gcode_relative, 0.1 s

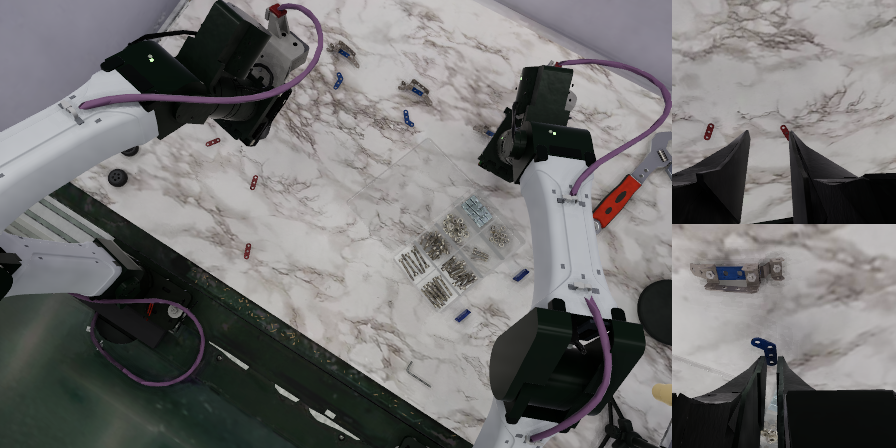R 495 -115 40, 41 2 -91, 0 -100 -2, 8. L 324 241 123, 45 -9 -89, -20 -98 0, 29. Camera 149 -12 770, 15 10 -98, 52 -85 -1

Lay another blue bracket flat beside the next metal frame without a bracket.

T1 G91 G1 X0.4 Y0.1 Z-1.8 A0.0 B-0.1 C0.1 S0.0
T2 G91 G1 X0.0 Y0.0 Z0.0 A0.0 B0.0 C0.0 S29.7
